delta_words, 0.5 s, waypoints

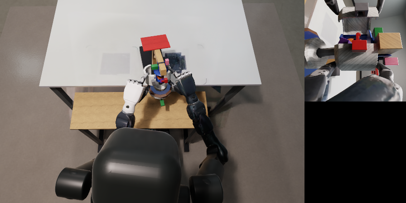R 82 829 467, -67 24 70, -3 -95 30, 66, tips -1 75 171, 6 154 175, -6 102 117, -26 105 118, -44 107 116. L -15 819 435, 56 23 80, -7 -95 31, 66, tips -6 64 181, -5 148 188, 9 98 122, 27 101 123, 45 104 119. Camera 1085, 0 93 37, 100 0 0

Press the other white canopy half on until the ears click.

R right 0 tipaway 0 close 45i500500500r500500500l500500500 L right 16 down 1 away 3 tipaway 0 close 46t500500500i500500500
